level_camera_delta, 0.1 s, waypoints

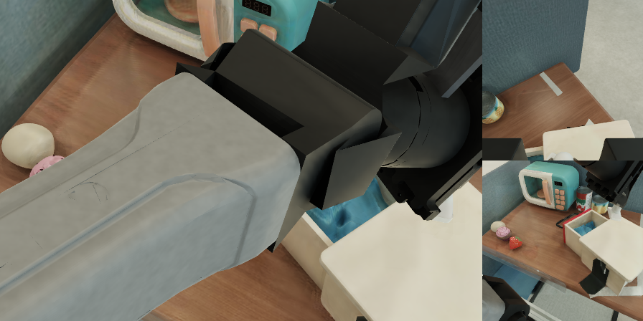R 150 431 278, 69 61 39, 47 2 -88, 18. Camera 609, 0 83 55, 100 0 0

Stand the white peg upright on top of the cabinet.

R506518467501495491494
